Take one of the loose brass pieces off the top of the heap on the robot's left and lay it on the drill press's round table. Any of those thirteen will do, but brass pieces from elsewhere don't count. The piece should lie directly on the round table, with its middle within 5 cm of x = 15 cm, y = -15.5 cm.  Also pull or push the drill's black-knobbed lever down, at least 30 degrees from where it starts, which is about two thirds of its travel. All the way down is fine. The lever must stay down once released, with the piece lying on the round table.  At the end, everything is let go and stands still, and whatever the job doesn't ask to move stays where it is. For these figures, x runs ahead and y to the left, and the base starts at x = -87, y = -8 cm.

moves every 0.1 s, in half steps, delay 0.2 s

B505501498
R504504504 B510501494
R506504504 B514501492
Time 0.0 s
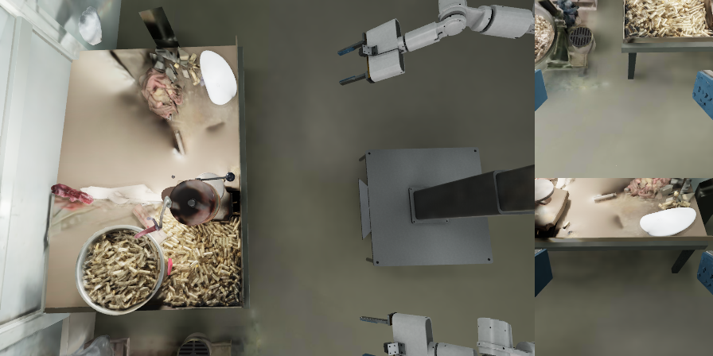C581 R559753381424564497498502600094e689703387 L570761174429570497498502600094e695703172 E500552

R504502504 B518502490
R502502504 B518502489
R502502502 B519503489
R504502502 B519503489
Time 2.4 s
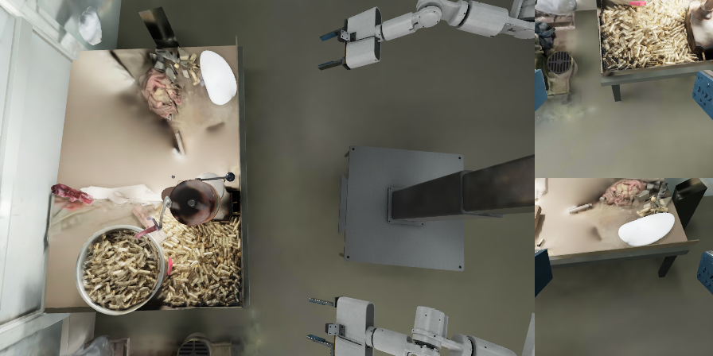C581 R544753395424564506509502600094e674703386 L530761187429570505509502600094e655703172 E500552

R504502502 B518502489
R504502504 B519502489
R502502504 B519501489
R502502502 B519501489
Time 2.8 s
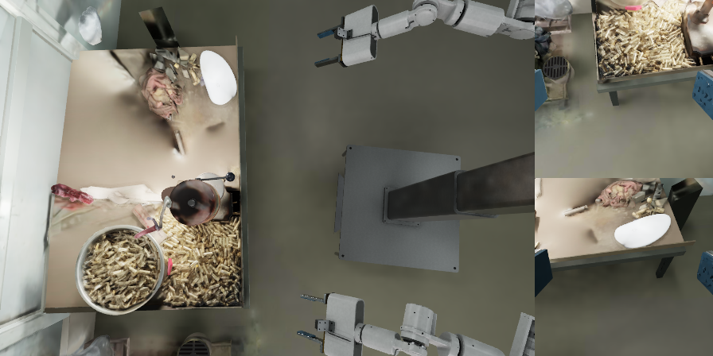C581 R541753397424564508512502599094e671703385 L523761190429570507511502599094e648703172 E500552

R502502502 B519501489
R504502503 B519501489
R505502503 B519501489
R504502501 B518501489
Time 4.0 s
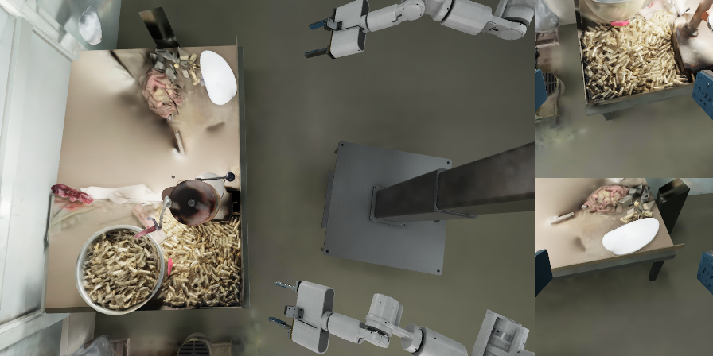C581 R534753405425564512518502598094e663703385 L503761200430570511518502598094e626703174 E500552

R504502501 B519500489
R505502503 B519501489
R503502504 B518501489
R502502502 B518501489
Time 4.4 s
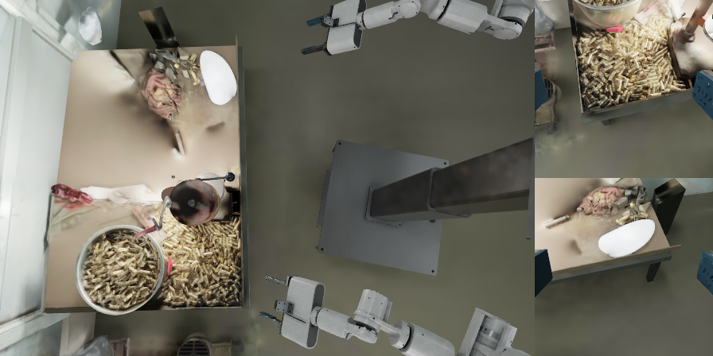C581 R532753409425564514520502598094e660703386 L497761204430570513520502598094e619703175 E500552

R504502501 B518501489
R505502503 B519501489
R503502503 B519501489
R502504502 B519501489
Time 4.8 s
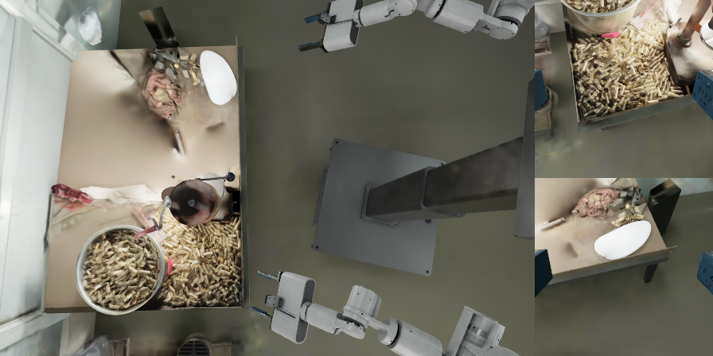C581 R530753411425564516522502598094e657703386 L490761207430570514522502598094e612703176 E500552

R504502501 B519501489
R504502501 B519501489
R505502503 B519501489
R505502503 B519501489
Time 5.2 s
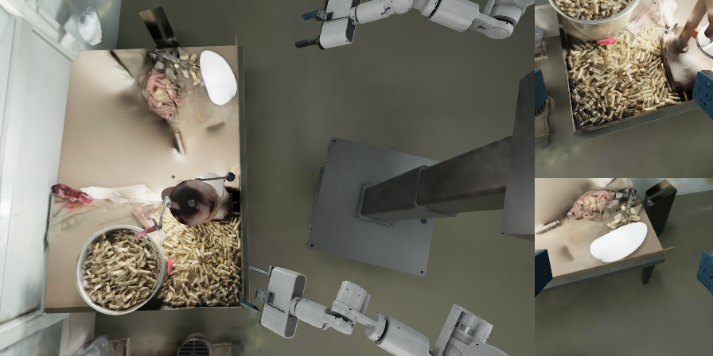C581 R528753414426564517524502597094e655703386 L484761211431570516524502597094e605703177 E500552

R502502501 B519501489
B519501489
R505502503 B519501489
R505502503 B519501489
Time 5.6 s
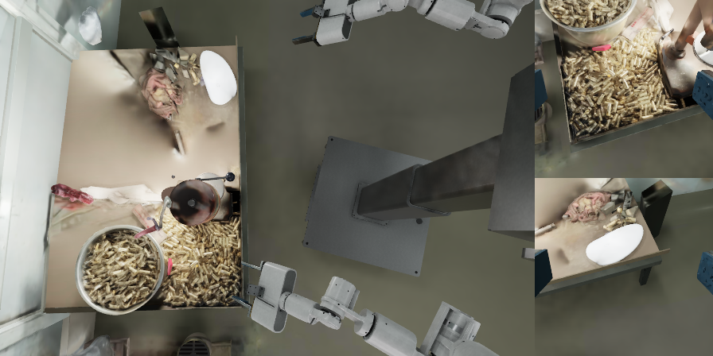C581 R525753417426564519526502597094e652703386 L477761215431570517526502597094e598703179 E500552

R502502501 B518501489
R502502501 B518501489
R505502503 B518501489
R505502503 B519500489
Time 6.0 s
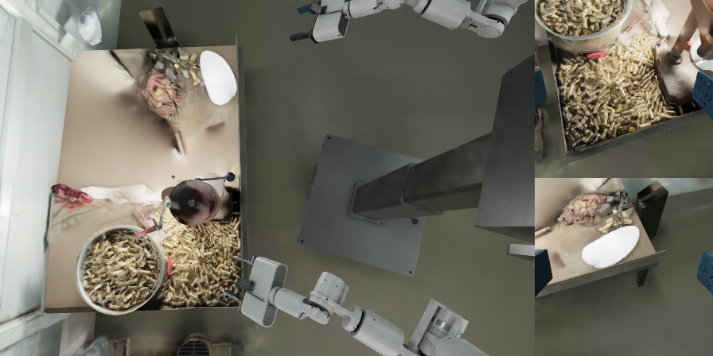C581 R523753420426564520528502596094e649703387 L471761219431570519528502596094e591703180 E500552

R502502501 B519500489
R503504501 B519501489
R505504503 B519501489
R505502503 B519501489
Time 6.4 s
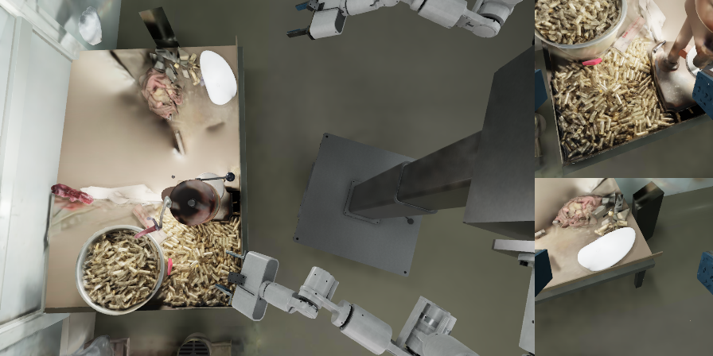C581 R522753424427564522530502595094e647703387 L465761224432570520530502595094e584703182 E500552

B519501489
B519501489
B514501492
B509500495
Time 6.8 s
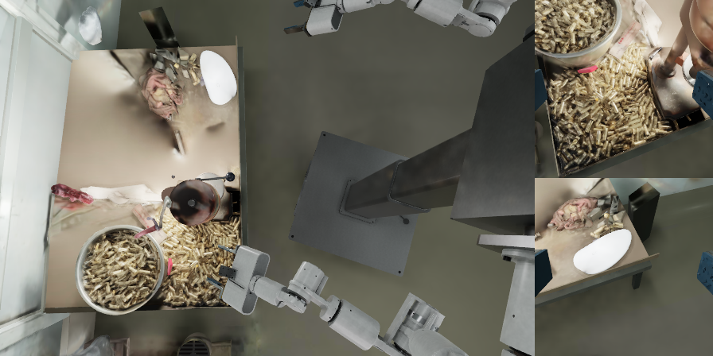C581 R520753427427564523532502595094e644703388 L459761228432570521532502595094e577703184 E500552

hold
hold
hold
hold
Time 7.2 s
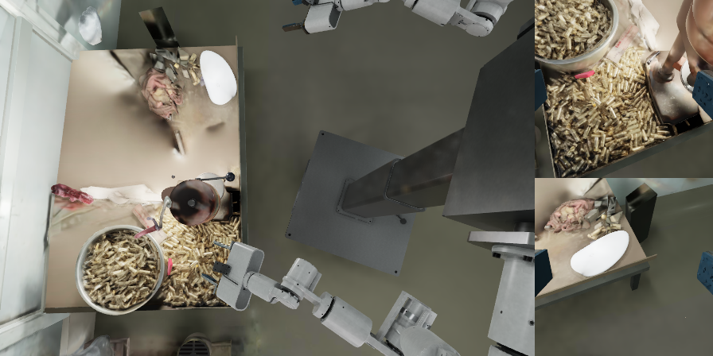C581 R519753429427564524533502594094e643703388 L456761230433570522533502594094e573703185 E500552

hold
R500510500 L498512501500498500460
R499522498 L497524499500496500460
R500526500 L496526499501496502460
R500524500 L496526499501496502460
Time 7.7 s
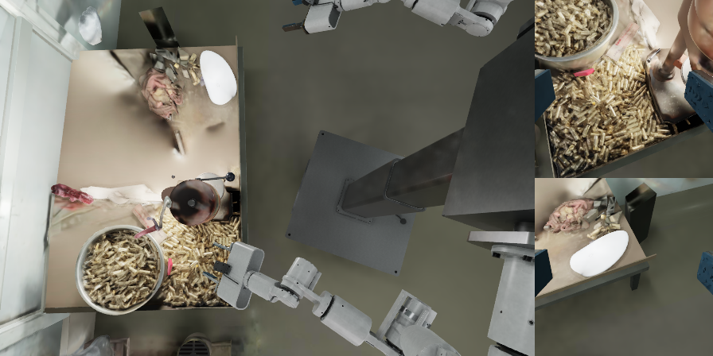C581 R519754429428564524533502594094e643703388 L456763230433571521532502595077e573703186 E500552

R500524500 L496526499501496502468
R500524500 L496526499501496502482
R500518500 L497520499500498500495
R500516500 L497518499500498500500
